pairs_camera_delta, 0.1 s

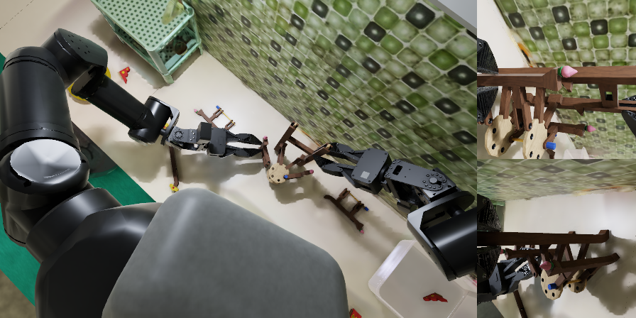R 205 -13 642, -58 -28 76, -56 82 -13, 16. L 66 -38 795, 96 8 25, -4 99 -15, 13. Camera 851, 0 -15 -99

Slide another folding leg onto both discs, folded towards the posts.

R: position x=+0 y=+0 z=+0 grip=-16 | L: position x=+2 y=+1 z=-1 rotation rx=+0.1 ry=+0.1 rz=+0.0 grip=-13
